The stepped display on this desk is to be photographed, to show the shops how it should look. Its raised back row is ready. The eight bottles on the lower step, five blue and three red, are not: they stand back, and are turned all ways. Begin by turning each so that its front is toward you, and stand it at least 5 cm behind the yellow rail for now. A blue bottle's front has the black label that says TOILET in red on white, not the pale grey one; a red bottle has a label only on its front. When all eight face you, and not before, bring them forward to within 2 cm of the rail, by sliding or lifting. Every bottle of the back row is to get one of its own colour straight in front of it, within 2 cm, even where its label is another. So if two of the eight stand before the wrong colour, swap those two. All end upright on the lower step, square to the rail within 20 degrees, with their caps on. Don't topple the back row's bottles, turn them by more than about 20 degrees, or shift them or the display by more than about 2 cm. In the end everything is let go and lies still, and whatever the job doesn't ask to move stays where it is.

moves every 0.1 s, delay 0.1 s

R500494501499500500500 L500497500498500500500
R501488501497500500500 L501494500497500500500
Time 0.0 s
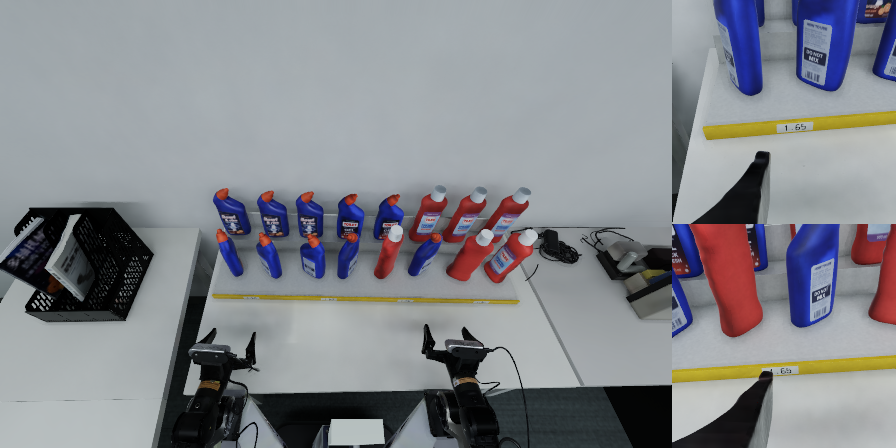C552 R582695314502532595600507496100 L438697309504533594600504494101

R502471506493501500500 L502485502492501500500
R503458511490501500500 L503476505489501501500
R503448523487501499500 L504468511485501500500
R504445531485502499500 L504465516482502500500
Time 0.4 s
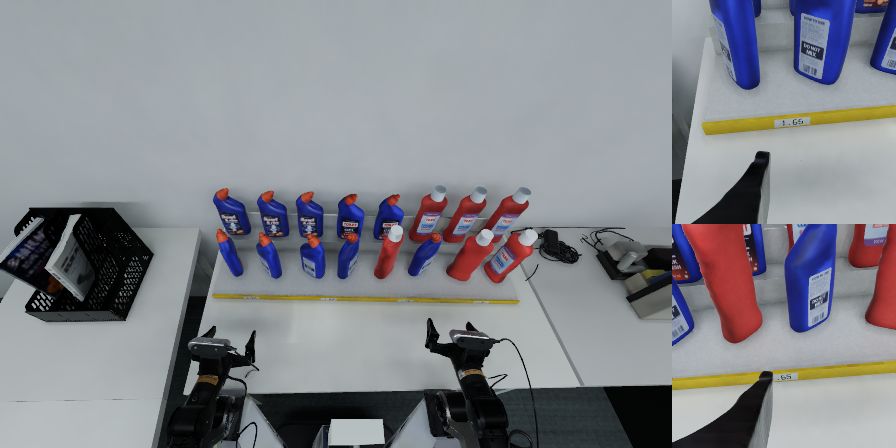C552 R583685316502540592600507494100 L438693310505542590600504493101

R512450541484506500500 L503466523480501499500
R519455547484510500500 L502469528479499499500
R534464550486518501494 L494475534479492498493
R545470551488524502494 L487479539479484498493
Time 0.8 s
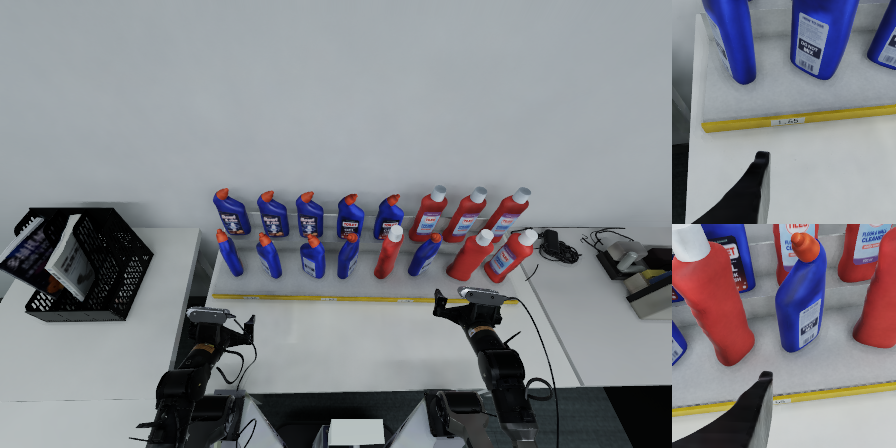C552 R586668329508554584599506487099 L439682317505561579600501493099

R559476548491530501491 L476482546482475500488
R565479544494533500494 L471482551486468501491
R570483540496534499492 L469481555494464503488
R573485537498534499494 L470480558500463505492
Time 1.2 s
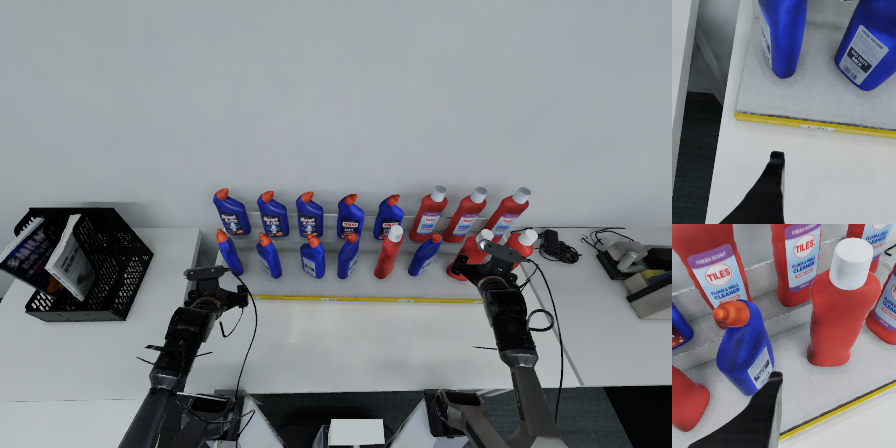C552 R600660344528562573591506460090 L433677329490575565599501514087

R575491535499534498492 L474479560506464506489
R576491533500534497494 L478478562510465507492
R574498533500532496493 L485481562512469507491
R573503533500531495500 L490486562513472508495
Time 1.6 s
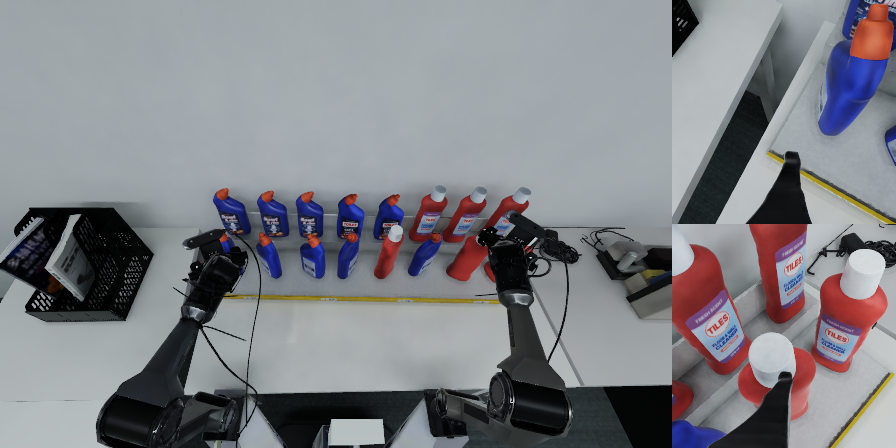C552 R626657359555564554567504426079 L423671352457572555583507555072

R561511532499525496500 L495495552509478507500
R550515530498520496500 L499502542506483506500
R533515521497512497500 L500505527502489505500
R521512514497508498500 L500504517500493503500
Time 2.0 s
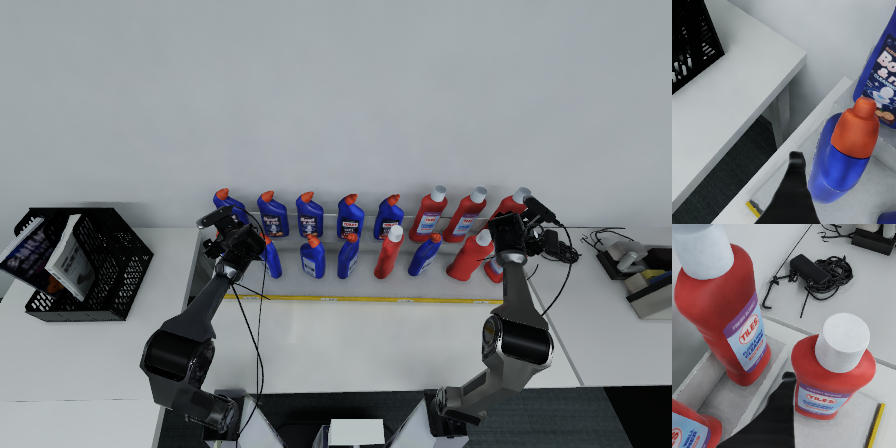C552 R643661371569562537546502411076 L421671369440563549568508573068

R513506506498504498500 L500501508500496502500
R509501502499503498500 L500498504
R507499499 L500497502
R506498498 L501497501
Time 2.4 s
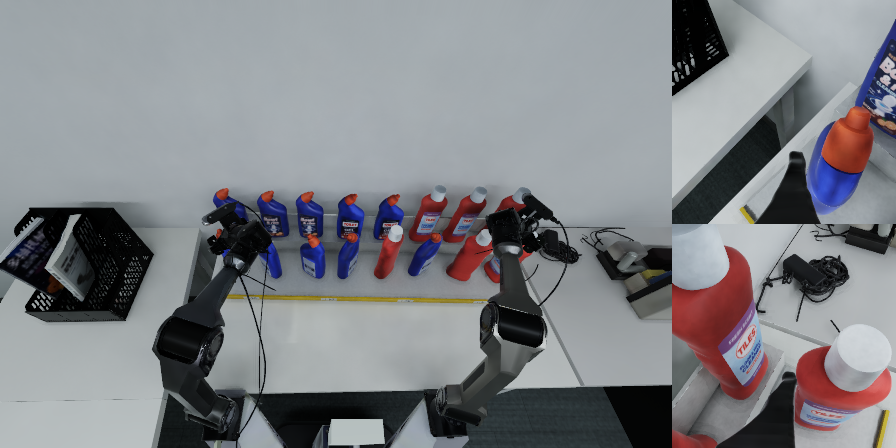C552 R646664374570563533542500409076 L421672372437562546565510576068

R506499498 L501498501
R505499498 L501498501
R505499498 L500498501
R503500499
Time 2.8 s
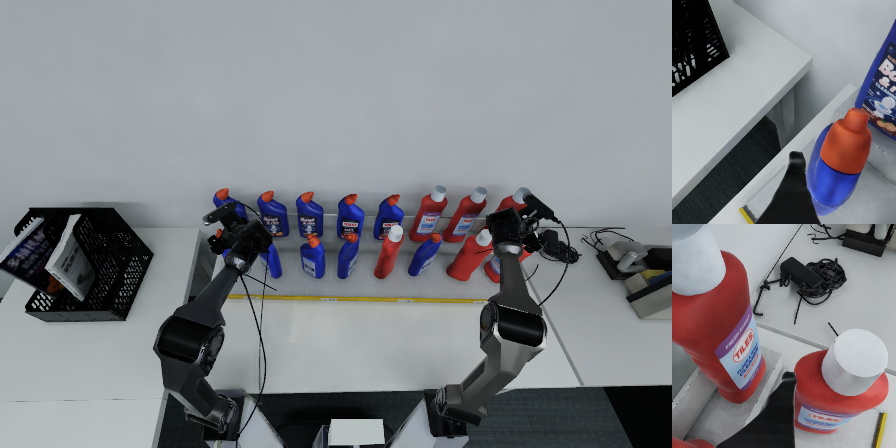C552 R647663374571562532542499409076 L422672372436562546564510576068

hold
hold
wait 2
R506504502500502501500 L494505503500497500500
R512509503500504501500 L488509507500494501500
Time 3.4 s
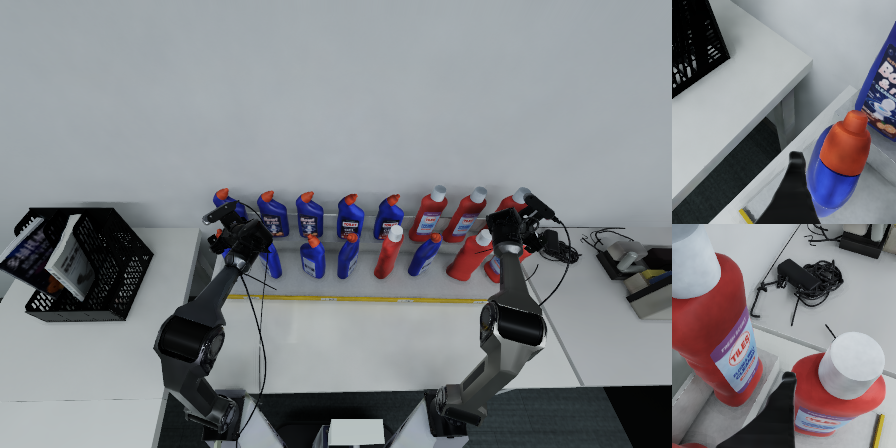C552 R648663374572562531541499409076 L421672372436562546564510576068

R519516504500506501493 L482515511500490501493
R521520504500508501493 L479519513500487501493
R518517504500507501487 L481516511500488501487
R514513504500506501490 L484513508500491501490
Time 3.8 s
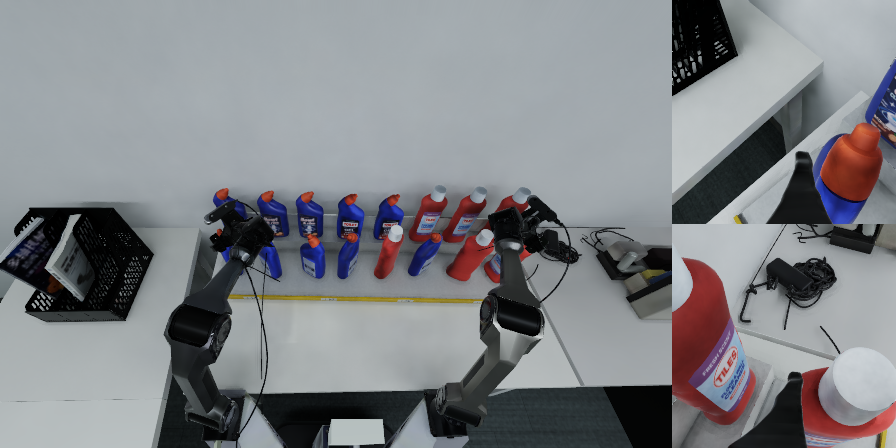C552 R653668375573563526534499406068 L418677376431561540556511582060

R508506502500503500460 L489506504500495501460
R503502501501501500460 L493502501500497500460
R501500500501500500460 L495499499500498500461
R500499500500500500462 L496500500500499500470
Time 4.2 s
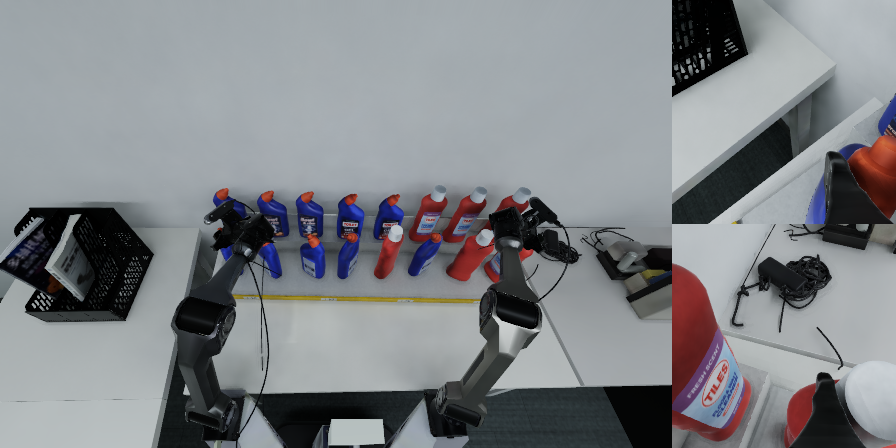C552 R656671376574563523531499405039 L416679378428560536552511585031

R500499500500500500462 L496500500500499500470
R500499500500500500462 L496500500500499499470
R500489500501500499490 L498490500501500500490
R499478500502500498490 L500480501
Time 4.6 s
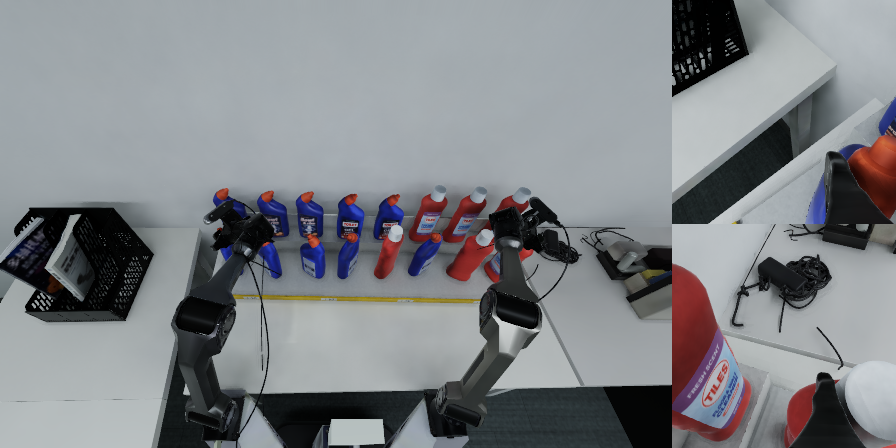C552 R656671376574563523531499405039 L415679378428560535551511585031

R499479500 L501481501
R499480500 L501483500
R499480501502498498490 L499483500
R499481502503497498490 L499483500503501502490
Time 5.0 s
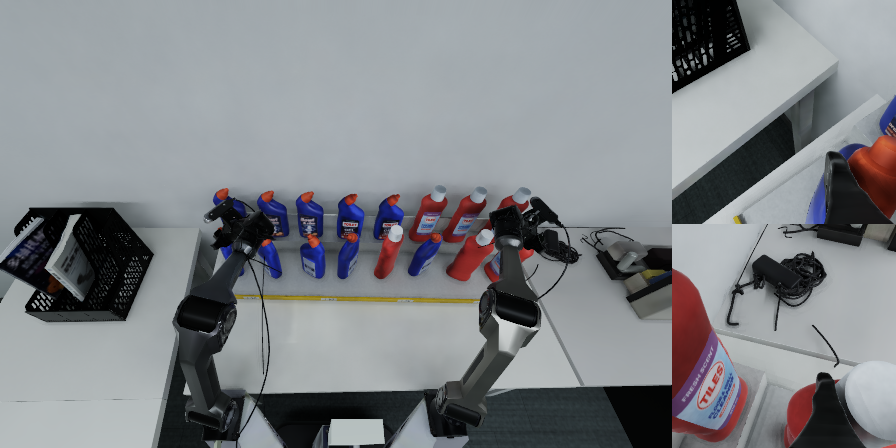C552 R656671375574564521529498404039 L416679378429562533551512585031

R499481502503497497490 L499483500503501502490
R499480502503498497490 L499483500503501502490
R499481502503498497490 L499484500503501502490
R499483502503498498490 L499486501503501501490
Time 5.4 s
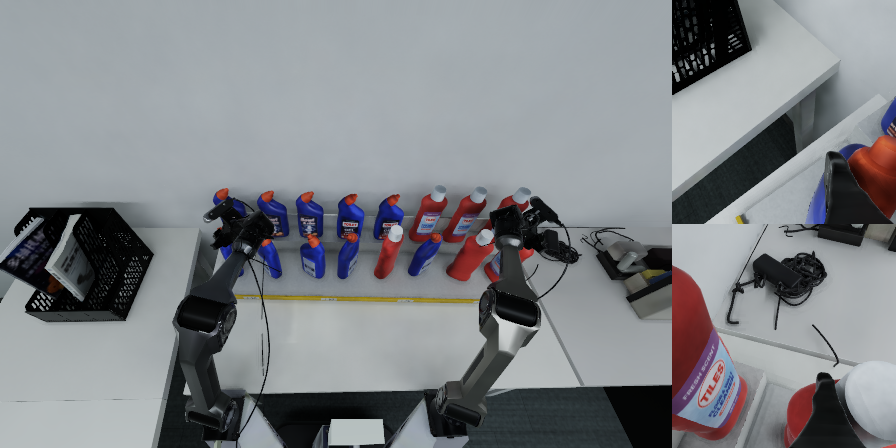C552 R656671376574564521530497405039 L416678377429562533551513585031

R499486501503499498490 L498489501503501501490
R499490501503499499490 L499493501
R499495501 L500497501
R499498502
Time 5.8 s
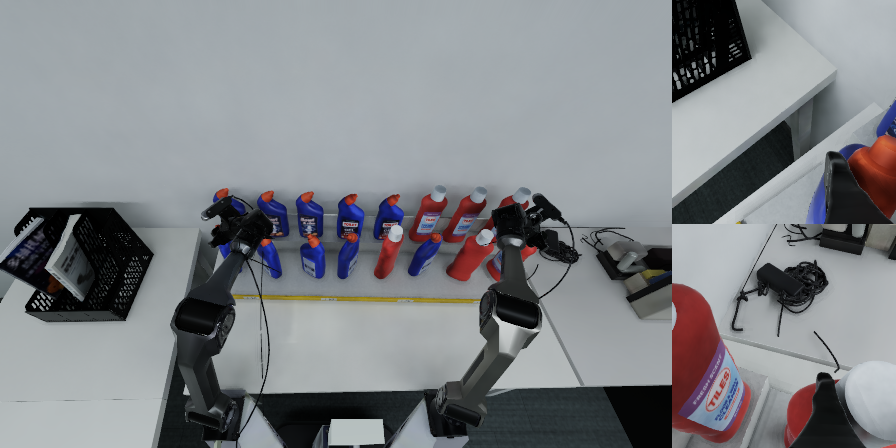C552 R656667376574563523530499405039 L415675378428560535551512585031

R499500502
hold
hold
hold
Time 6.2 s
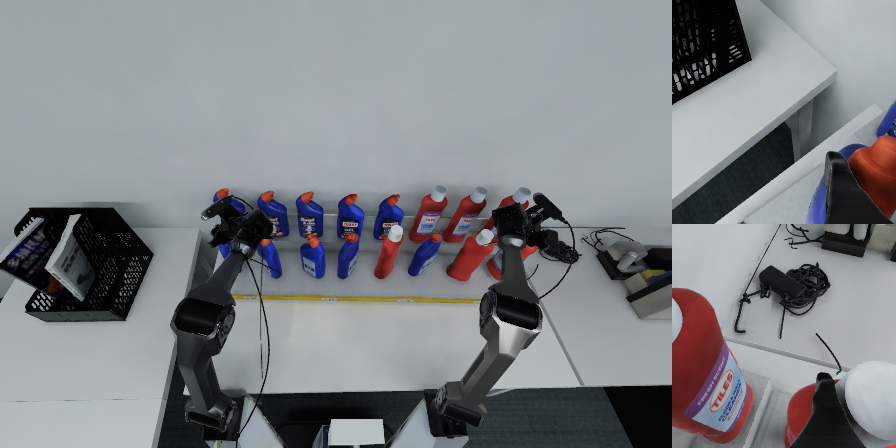C552 R656666376574562524531500405039 L415675378428560535551512585031

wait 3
R500505500499498501490 L499502501499504500490
R499509500498496502490 L499504502499508500490
R498507502499490502490 L501504502499521500490
R499504502500484502490 L503503502499531500490
R499499503501475500490 L505502503501542499490
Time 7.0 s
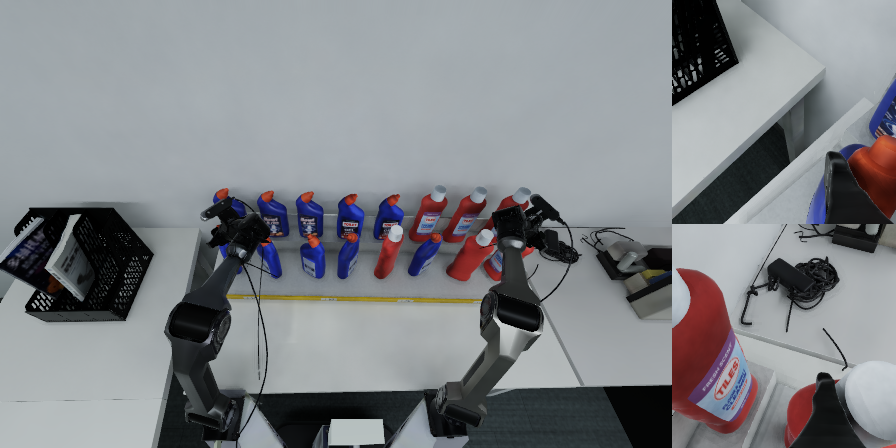C552 R655669377571564529537500407039 L415676378434561544562512577031

R499496505503468499490 L509500504502548497490
R499493506504467498490 L511497506504546497490
R498492508505468498490 L512493508507542497490
R499491508505471498490 L509490509508533498490
